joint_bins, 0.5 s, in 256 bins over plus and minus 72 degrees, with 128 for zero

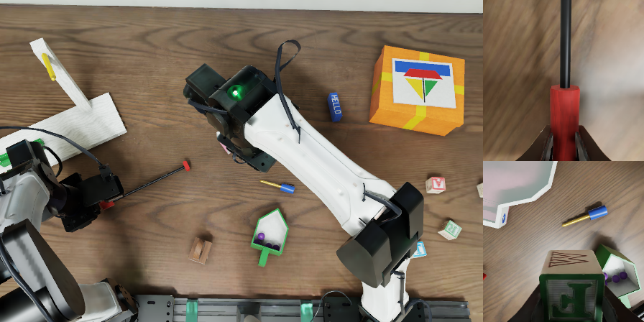R joints 45 116 114 -91 11 82, 285 -12 191, 9 -18 -98, -60 -80 9, 30. L joints 30 89 43 -46 14 92, 213 329 34, 10 -21 -97, -88 -47 2, 16. Camera 27 30 892, 33 -1 -95, 1 -100 2

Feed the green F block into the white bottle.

137 171 161 133 134 154 0 128 128 128 128 128 128 0
